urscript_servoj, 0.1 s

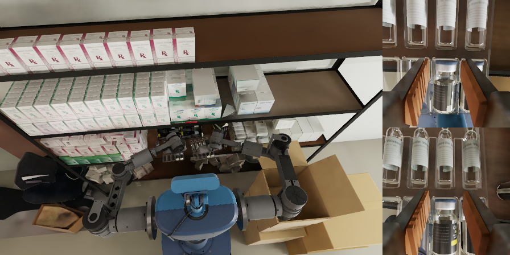R joints -9 82 -73 59 75 62, 459 -122 66, 44 3 -90, 14 -99 3, 25. L joints 4 99 -55 -77 82 -69, 459 85 66, 20 -3 -98, 6 -100 4, 23. Camera -175 25 1278, 56 -4 -83, -9 -100 -1
servoj([-0.1514, 1.4361, -1.2826, 1.0232, 1.3058, 1.0768]) # right
rq_move(162) # right
servoj([0.0753, 1.7295, -0.9642, -1.3364, 1.4297, -1.1971]) # left
rq_move(168) # left

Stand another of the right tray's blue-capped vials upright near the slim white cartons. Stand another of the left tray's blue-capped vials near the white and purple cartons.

servoj([-0.1509, 1.4433, -1.2651, 1.0353, 1.3072, 1.0637]) # right
rq_move(169) # right
servoj([0.0794, 1.7343, -0.9573, -1.3322, 1.4300, -1.1953]) # left
rq_move(171) # left
